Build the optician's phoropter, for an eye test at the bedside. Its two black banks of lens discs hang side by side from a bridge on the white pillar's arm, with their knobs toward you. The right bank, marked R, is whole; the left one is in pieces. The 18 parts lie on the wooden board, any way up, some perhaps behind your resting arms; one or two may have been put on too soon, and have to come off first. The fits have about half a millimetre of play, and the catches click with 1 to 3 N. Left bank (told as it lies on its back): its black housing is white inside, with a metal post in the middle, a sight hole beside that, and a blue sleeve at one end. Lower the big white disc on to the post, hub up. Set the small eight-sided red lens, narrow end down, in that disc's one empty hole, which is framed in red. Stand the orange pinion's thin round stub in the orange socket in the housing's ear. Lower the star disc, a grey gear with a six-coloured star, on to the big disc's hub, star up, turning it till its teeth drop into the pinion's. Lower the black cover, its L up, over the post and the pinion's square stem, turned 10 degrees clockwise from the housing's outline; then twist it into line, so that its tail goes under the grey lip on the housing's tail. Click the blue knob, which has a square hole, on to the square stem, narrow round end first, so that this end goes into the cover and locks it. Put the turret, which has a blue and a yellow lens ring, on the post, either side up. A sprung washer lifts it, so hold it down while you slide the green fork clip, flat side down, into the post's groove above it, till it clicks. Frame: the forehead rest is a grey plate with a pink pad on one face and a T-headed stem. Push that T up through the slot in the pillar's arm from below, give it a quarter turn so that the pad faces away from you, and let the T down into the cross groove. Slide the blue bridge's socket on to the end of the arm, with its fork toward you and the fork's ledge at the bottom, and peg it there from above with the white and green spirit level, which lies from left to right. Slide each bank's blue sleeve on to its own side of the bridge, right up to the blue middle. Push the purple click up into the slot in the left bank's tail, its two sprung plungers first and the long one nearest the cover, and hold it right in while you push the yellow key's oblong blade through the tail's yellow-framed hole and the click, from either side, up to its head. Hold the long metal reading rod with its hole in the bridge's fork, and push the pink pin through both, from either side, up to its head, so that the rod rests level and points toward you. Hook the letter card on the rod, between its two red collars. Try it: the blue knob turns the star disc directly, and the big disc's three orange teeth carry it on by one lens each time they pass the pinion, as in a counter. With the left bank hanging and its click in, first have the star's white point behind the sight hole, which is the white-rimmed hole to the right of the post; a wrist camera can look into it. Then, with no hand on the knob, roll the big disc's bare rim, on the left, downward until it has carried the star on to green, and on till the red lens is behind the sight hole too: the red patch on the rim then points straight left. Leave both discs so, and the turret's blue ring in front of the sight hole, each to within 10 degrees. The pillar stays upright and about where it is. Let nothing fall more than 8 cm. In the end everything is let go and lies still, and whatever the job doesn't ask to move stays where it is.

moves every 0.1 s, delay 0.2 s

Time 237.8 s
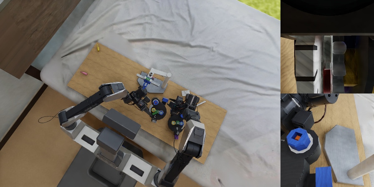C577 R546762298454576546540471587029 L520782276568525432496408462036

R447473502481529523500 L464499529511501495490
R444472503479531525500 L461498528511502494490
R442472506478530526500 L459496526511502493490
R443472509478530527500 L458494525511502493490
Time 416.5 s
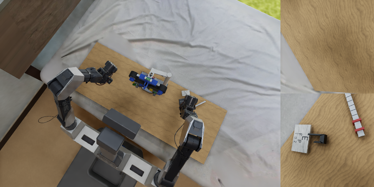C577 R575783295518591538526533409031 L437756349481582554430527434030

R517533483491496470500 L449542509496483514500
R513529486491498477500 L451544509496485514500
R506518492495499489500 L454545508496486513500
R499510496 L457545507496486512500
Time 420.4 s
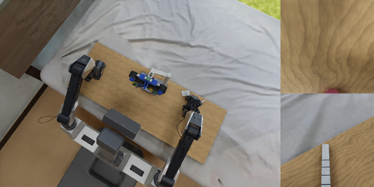C577 R608799299563571532543502410009 L393800359435571528462501408013

R501502498
R501502498
R500502499
R500502499
R500502499
R500502498
R500502498
R500502499
R500493499 L500492500
R499483500 L500483500
R495471499 L505471499504498496490
R491461501 L512462500509496493490
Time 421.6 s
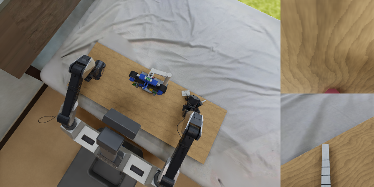C577 R609799299563571531543501410009 L393800359435571527462499408013

R481452502504498499492 L522457495515491486490
R473447502505496500492 L532458492521486479490
R460447499504494501492 L542456487525481471490
R455447496503494501492 L548457484526479466490
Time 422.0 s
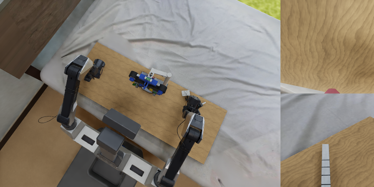C577 R605791294562574528544497410009 L397790356441576529475517405013

R451448494503493501492 L551456482524477464490
R450449494504493501492 L552456481522476463490
R450449493504493500492 L552456481517476461490
R450450493504492500492 L552457479513477460490
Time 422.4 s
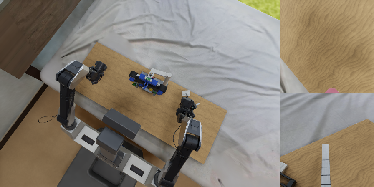C577 R588777289558576531550497413009 L415778349467586538525547416013

R449450493504492500492 L550456479509475460490
R449450491504492500492 L551457478506476459490
R449451492505491500492 L551456478501477458490
R449451492506491501492 L551457477497477458490
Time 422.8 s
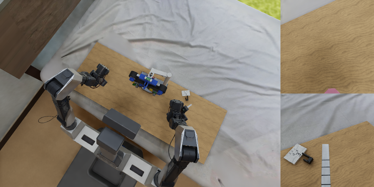C577 R570763283555576534557495418009 L435764341499589545578529444013

R448454494506491501492 L550457477492478459490
R447456497506490500492 L551457476488480459490
R444463507505488500492 L550457477483481460490
R442469513504487501492 L550457477481482461490
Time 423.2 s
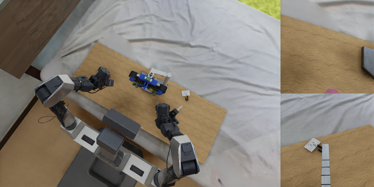C577 R552749278552575540565495424009 L454751332533585542594474479013

R440474521505487501492 L548458477477484464490
R439479524504487501492 L549460475473487466490
R438481525504487501492 L547461477471488469490
R439481525504487500492 L545463477470491471490
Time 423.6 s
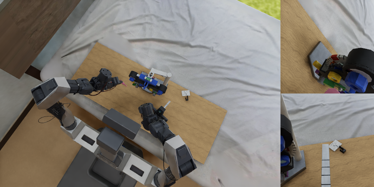C577 R534740282547573549574496433009 L472739324561573532572433516013

R441481524504487500492 L537471481474495478490
R443482523503488500492 L529477485479497484490
R453484519503491501492 L516486492490498491490
R461487515503493501492 L505493497499500497490
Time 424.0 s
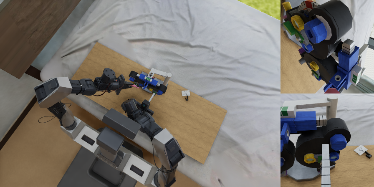C577 R510733292539571558585496448009 L490725315584553514535428560013

R478490508503496501492 L500497499
R490492503503498501492 L499496500
R498492501 L499496500
R498491501502500502492 L499496500
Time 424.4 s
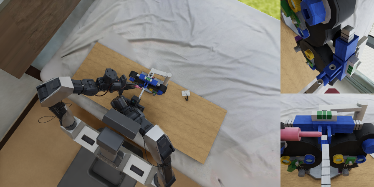C577 R499732297535570562589496455009 L493723314586549512531430564013

R498491500502500503492 L499496500
R498490500503500503492 L499497500
R499493500 L499498500
R500494500
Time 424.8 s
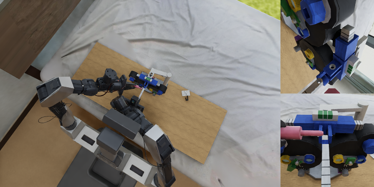C577 R499732297535570562589496455009 L493723313586549512531430564013

R500497500
hold
hold
hold
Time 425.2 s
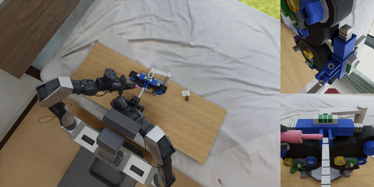C577 R498730297534569564589498455009 L493722314586549512531429564013

hold
R511497500502504499492
R521494499504508497492
R532492498506512496492
R538492497507514495492
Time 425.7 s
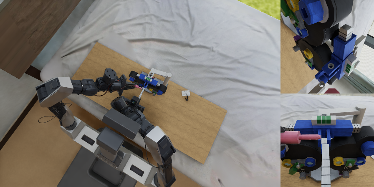C577 R499730297534569564589498454009 L493722314587549512531429564013

R539493497507513494492
R536493498507512495492
R520497502503506498492
R506500507499501500492
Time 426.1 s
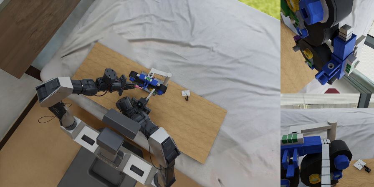C577 R511727296549560563580497440009 L493722314586549512531429564013

R488502511496494502492
R479502513494491504492
R477504511494491504492
R487504507496495501492
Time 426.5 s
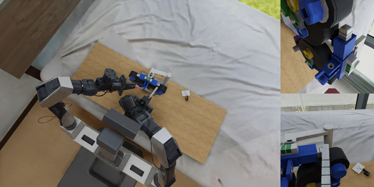C577 R515724298551559563579498438009 L493722314586549512531429564013

R488504505497496501492
R488505506496495501492
R488505506497495502492
R490505505497496501492
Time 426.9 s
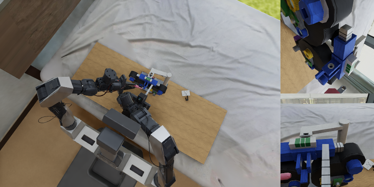C577 R508725301542565564584499446009 L493722314586549512531429564013

R492504504497496501492
R493504503498497500492
R494505503498498500492
R493506503498497500492
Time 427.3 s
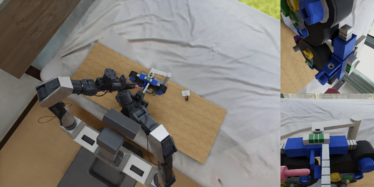C577 R505726303536568564587500451009 L493722314586549512531429564013

R493506503498497500492
R496505502
R498503501
R499503501
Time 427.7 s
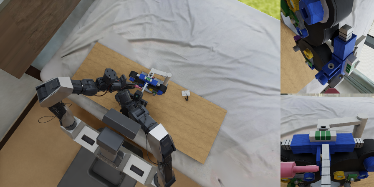C577 R503727304534569564589499454009 L493722314586549512531429564013

R499503501
R499503500
R499503500
hold
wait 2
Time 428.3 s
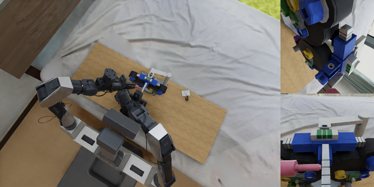C577 R502727304534569564589499454009 L493722314586549512531429564013

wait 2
R502499500500500501492
R504499501
R504500501
R503502500500500501492
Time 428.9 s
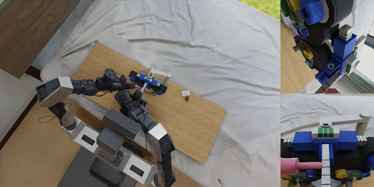C577 R502728304533570563589499455009 L493722314586549512531429564013

R503503500
R503503500
R503506499
R502508499
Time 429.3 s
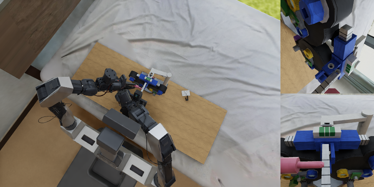C577 R502728304532570564590500455009 L493722314586549512531429564013

R503509499
R503510499
R500500500500500500492
R500500500
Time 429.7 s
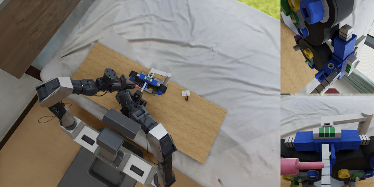C577 R502729305531569565589502455009 L493722314586549512531429564013

hold
R500502499
R500502499
R500502499
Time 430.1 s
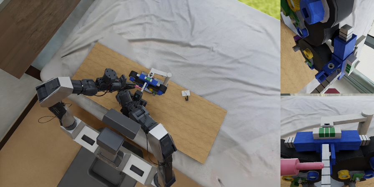C577 R502729305531569565589502455009 L493722314586549512531429564013

hold
R501501499
R501500498
R501499498
R501499498499500500492
R502498498
R502500498
R501502499499500500492
R501503499
R502503499
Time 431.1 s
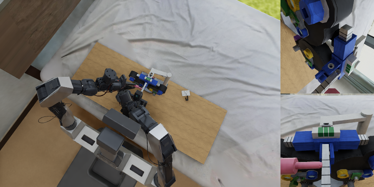C577 R502729304531569565589501455009 L493722314586549512531429564013

R501503499
R501503499
R501503499
R501503499
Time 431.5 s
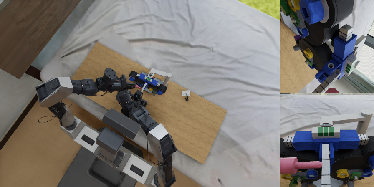C577 R502729304531570565589501455009 L493722314586549512531429564013

R502503499
R502503499
R501503499
R501503499
R501502500
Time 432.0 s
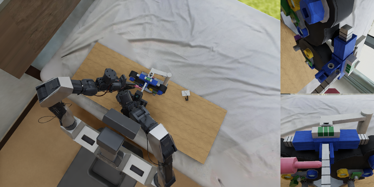C577 R502729304531570565589502455009 L493722314586549512531429564013

R501502500
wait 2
R501500500
R501498500
R501496500
R499490502503501501492
R499486503505501501492
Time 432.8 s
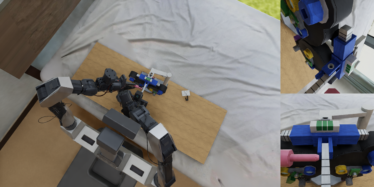C577 R502731303531572562590499456009 L493722314586549512531429564013

R499485503505501501492
R499486503505501501492
R499488503504501502492
R499488503504501502492
